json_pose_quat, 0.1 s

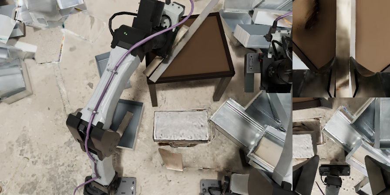R 274 -271 316, 45 -1 -89, -2 -100 0, 87. L 441 0 289, 58 -42 -70, -58 -82 1, 24. Camera -9 -3 884, 40 10 -91, 4 -99 -10
{"right": {"position": [0.274, -0.271, 0.316], "rotation": [0.004, 0.973, -0.009, 0.229], "gripper": 0.087}, "left": {"position": [0.441, 0.000, 0.289], "rotation": [0.123, 0.880, -0.277, 0.366], "gripper": 0.024}}

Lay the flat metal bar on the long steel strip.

{"right": {"position": [0.273, -0.271, 0.316]}, "left": {"position": [0.445, -0.011, 0.284], "rotation": [0.114, 0.879, -0.266, 0.380], "gripper": 0.000}}
